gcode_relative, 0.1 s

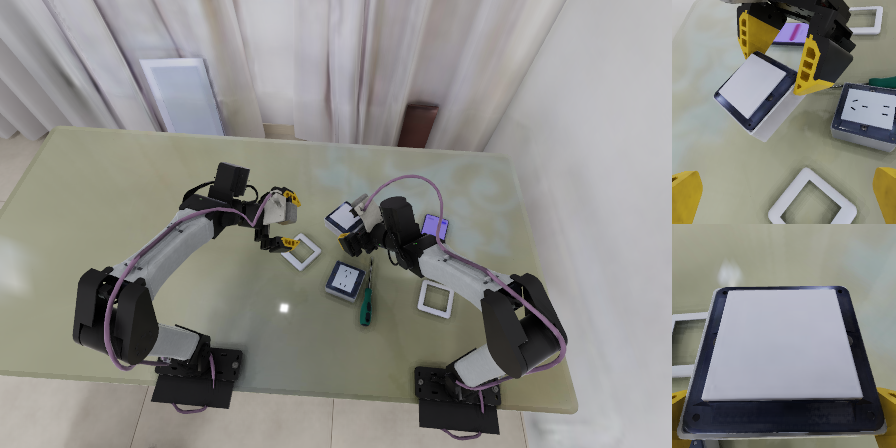R 347 -41 119, 51 61 -61, 76 -65 -2, 86. L 304 107 189, 20 -83 -53, -97 -9 -22, 89. Camera -104 -5 914, 50 2 -87, 8 -100 3

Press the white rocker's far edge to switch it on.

T1 G91 G1 X5.3 Y-6.5 Z1.1 A-0.2 B-0.1 C-3.9 S45.1
T2 G91 G1 X-0.3 Y1.7 Z0.5 A0.0 B0.0 C0.0 S94.1
